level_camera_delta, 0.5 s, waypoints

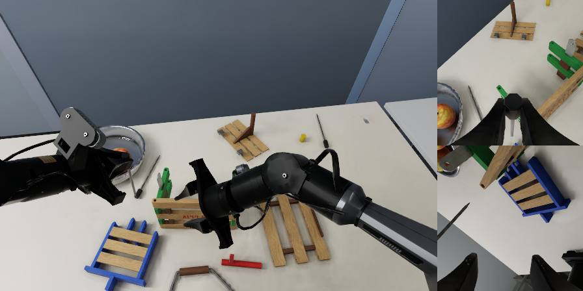R -64 507 266, -73 67 14, 34 54 -77, 43. L -180 426 325, 48 60 64, 73 14 -68, 14. Camera 746, 0 76 65, 100 0 0

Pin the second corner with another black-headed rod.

R500500500500500500501 L521503506493498487486
